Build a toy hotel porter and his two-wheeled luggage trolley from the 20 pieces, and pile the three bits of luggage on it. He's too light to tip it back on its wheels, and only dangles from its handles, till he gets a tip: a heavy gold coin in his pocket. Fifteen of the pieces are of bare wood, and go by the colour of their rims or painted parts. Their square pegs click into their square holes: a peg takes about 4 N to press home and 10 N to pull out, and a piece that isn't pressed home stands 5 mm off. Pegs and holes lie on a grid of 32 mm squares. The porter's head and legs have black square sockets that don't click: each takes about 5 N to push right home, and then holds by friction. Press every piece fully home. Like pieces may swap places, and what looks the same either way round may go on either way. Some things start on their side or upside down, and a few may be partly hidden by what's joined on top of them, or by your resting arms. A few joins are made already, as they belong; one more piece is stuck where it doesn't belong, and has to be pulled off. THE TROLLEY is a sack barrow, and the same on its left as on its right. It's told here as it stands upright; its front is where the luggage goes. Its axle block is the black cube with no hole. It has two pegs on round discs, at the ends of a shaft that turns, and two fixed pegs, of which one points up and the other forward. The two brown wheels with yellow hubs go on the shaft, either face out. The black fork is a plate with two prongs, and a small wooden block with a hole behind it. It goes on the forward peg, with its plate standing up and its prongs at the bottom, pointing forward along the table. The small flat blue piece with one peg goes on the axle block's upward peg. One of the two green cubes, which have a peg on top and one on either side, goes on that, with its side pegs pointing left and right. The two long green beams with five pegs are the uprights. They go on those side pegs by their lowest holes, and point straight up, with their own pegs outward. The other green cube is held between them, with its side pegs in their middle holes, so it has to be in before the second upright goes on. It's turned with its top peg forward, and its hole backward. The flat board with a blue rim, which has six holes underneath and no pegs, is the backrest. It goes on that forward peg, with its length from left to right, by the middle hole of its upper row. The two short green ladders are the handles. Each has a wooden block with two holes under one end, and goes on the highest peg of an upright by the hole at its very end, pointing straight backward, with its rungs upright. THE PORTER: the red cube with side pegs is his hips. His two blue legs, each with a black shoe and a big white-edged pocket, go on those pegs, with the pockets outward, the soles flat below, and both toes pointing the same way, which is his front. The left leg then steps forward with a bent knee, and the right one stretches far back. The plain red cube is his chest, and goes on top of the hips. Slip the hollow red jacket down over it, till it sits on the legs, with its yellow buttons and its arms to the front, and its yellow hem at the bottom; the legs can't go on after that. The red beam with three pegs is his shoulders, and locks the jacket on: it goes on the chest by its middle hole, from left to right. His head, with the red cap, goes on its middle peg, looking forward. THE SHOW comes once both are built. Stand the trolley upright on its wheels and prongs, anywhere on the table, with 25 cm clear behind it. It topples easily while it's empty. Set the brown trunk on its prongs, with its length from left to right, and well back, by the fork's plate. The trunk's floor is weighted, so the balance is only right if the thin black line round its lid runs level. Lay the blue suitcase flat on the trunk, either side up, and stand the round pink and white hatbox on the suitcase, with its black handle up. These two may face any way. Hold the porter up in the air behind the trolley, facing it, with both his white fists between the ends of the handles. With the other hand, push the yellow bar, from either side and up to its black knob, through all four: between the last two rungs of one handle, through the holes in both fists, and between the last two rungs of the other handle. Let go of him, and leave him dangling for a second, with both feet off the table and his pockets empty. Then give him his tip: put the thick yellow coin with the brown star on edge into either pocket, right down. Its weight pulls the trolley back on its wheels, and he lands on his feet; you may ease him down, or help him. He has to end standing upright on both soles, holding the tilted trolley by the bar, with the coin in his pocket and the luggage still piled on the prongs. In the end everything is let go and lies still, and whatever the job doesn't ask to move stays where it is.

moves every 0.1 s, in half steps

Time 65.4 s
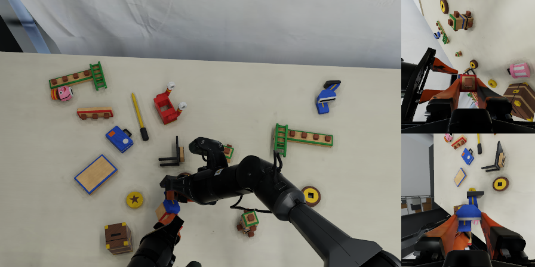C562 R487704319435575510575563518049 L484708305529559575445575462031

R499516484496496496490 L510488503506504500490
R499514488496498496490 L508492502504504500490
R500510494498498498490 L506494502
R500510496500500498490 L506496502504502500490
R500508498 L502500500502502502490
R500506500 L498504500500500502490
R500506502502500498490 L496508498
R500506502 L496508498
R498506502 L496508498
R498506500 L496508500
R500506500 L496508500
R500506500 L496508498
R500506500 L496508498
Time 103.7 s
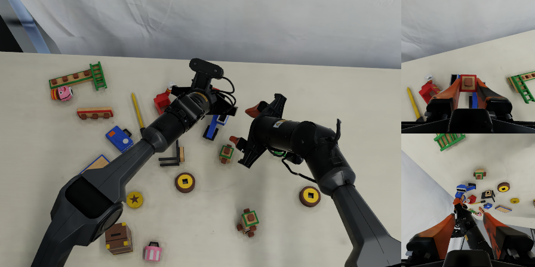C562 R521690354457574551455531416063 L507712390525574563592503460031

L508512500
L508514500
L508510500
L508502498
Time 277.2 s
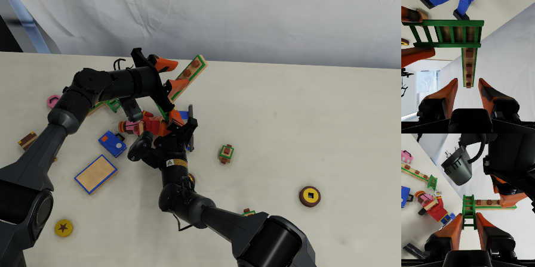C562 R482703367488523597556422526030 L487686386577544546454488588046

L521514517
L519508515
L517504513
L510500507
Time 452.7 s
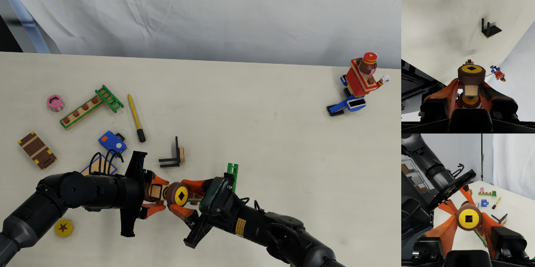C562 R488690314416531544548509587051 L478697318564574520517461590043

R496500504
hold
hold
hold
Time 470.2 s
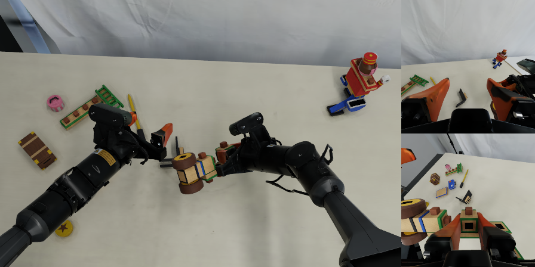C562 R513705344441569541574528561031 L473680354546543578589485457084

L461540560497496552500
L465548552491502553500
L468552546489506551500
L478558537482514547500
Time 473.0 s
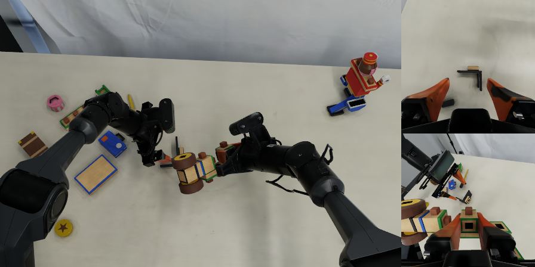C562 R513705344441569541574528561031 L479726361547588508506505400084

L506516496
L504510496
L502508494
L502508494
L502508494
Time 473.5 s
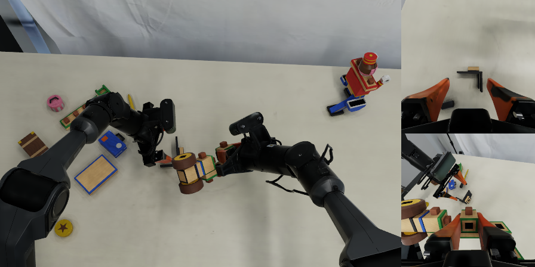C562 R513705344441569541574528561031 L479727361548588507506505400084

L502508494
L502506496
L500504496
L500502498
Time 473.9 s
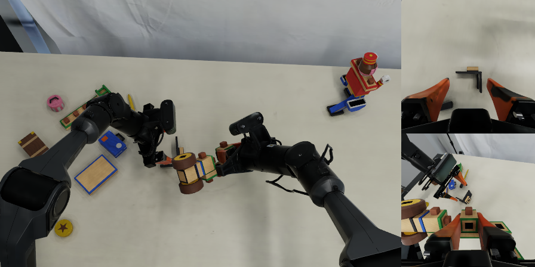C562 R513705344441569541574528561031 L479728361548588506506504400084

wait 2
L508514500
L514528499
L520536501
L520536505
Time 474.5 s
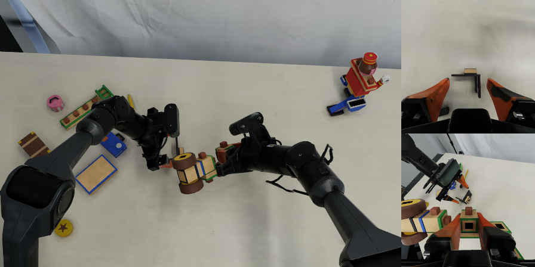C562 R513705344441569541574528561031 L482732359548588503505501400084

L516532507
L513526509
L509516510506498500500
L507514510
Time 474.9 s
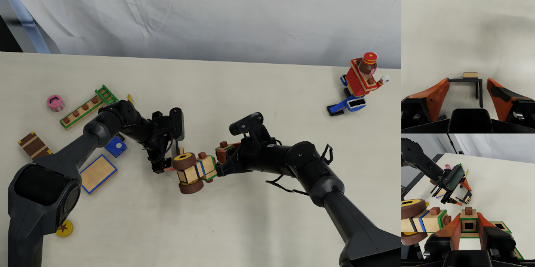C562 R513705344441569541574528561031 L484735360548588504505501400084

L507514510
L506518508
L506518508
L504514508
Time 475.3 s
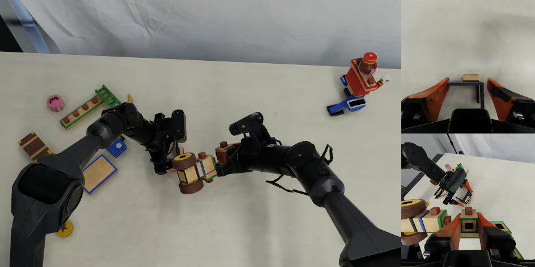C562 R513705344441569541574528561031 L485738359548588504505501400084

L504510508
L503506510
L501504510
L499502510
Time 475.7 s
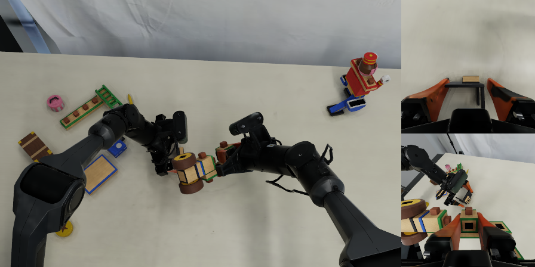C562 R513705344441569541574528561031 L486739359548588503505501400084

L501500510
L501500510504498500460
L498500508504500500460
L500500504502500500460
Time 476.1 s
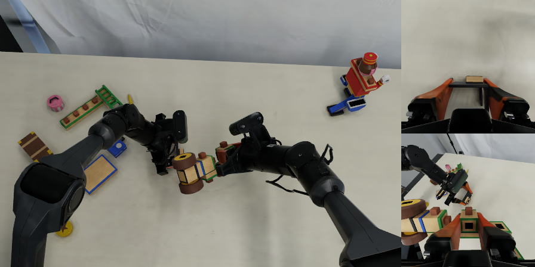C562 R513705344441569541574528561031 L486739360548588505505503400065

L500500504502500500460
L498500504502500500460
L498500502502500500460
hold
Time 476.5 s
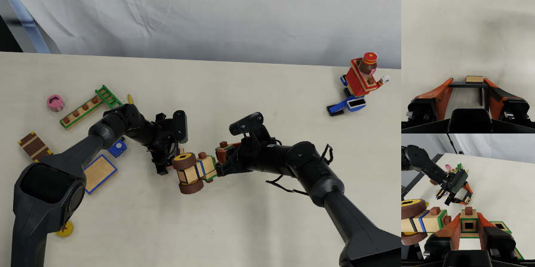C562 R513705344441569541574528561031 L486739360548587505505503400065

hold
hold
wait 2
R516508505504504492490 L498480500
R535514510507506482490 L496460500500498502490
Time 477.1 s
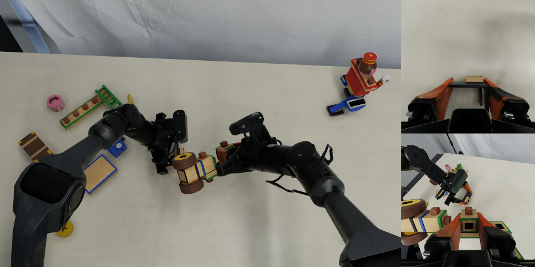C562 R514705345442570542575526560031 L486739361548587506505504400065

R557518519512510469490 L479448515508494508490
R573522522516512463490 L464436530521490515490
R579516524522512459490 L448440545531486520490
R584512528526512459490 L437448555539482524490
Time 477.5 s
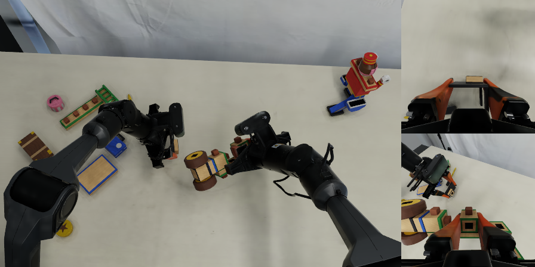C562 R524706349458574552581505558031 L481731365540590518509515402065

R582500530530510460490 L433452560543482524490
R578490534532510460490 L433450560545484522490
R572476534534508462490 L437442557547486520490
R568468536538506464490 L441432557549488517490
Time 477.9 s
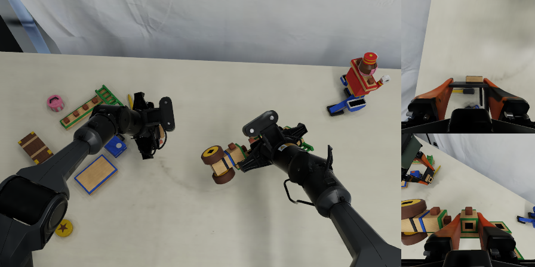C562 R534704354475571566581478554031 L471725374527587542513539409065

R556458535540500468490 L449424553551492513490
R548450533542498470490 L457418548553494511490
R536442530545496474490 L466412540554500507490
R528438529545492474490 L476408533554504505490
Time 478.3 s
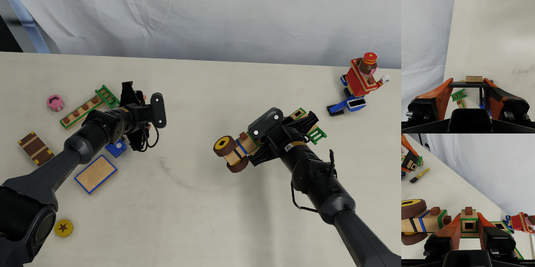C562 R540695359483557580576455548031 L464715380520574564511563423065

R515434521545486476490 L493406520554512501490
R501432516547482477490 L505406512552516499490
R484430507545476482490 L520408495548524495490
R474430501545472484490 L529410484546528492490
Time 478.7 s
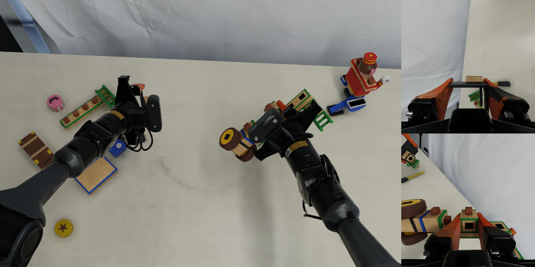C562 R540685362481540590564436542031 L465704381528555579504581442065

R464432494541470488490 L540420466540534490490
R457434486539468488490 L550428453535538488490
R467456488528476493490 L536446464524528491490
R465464480524476495490 L536458456518528491490
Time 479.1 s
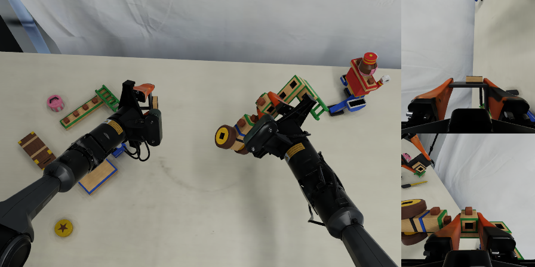C562 R534676361469525592553425538031 L472696375545540580498590456065

R459468474522472495490 L539464444514532491490
R463472476520474495490 L535470448510528491490
R456476470520472495490 L537476440508530492490
R454478462518470495490 L536482432506532492490
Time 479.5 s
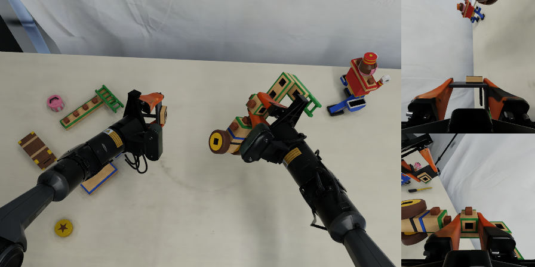C562 R528671358457517589545419537031 L478693365559535573494592460065

R456482462516470497490 L534484432504532492490
R454484456514468495490 L534490426500534492490
R451488453512466495490 L532494422498534492490
R453492450510468495490 L530498420496532492490
